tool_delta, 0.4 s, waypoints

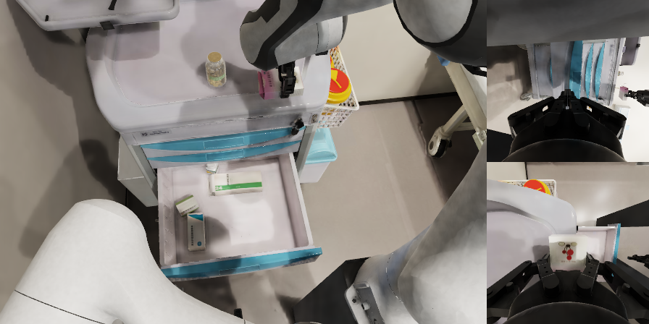R 96 688 586, 3 100 3, 12 2 -99, 65. L -13 1070 84, -13 19 97, -3 -98 19, 1. Camera 769, 0 88 47, 100 0 0

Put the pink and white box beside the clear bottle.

R490409541497497498460 L500500500500500500499
